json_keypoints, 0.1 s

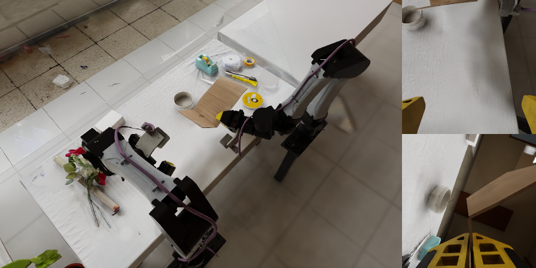R 241 -67 125, 94 28 -20, 7 40 92, 2. L 243 203 202, -1 -70 -71, -100 1 1, 94. Camera -111 393 915, 37 -39 -84, -72 -69 0
{"right": {"points": [128.3, -100.7, 148.6, 240.1, -71.3, 114.9, 241.8, -62.7, 134.8]}, "left": {"points": [244.9, 287.6, 287.3, 186.1, 203.7, 202.7, 300.5, 202.7, 201.4]}}

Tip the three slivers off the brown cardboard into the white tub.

{"right": {"points": [172.3, -130.3, 153.9, 280.8, -93.9, 116.3, 282.4, -85.5, 134.4]}, "left": {"points": [244.8, 287.6, 287.3, 186.0, 203.6, 202.7, 300.4, 202.7, 201.4]}}
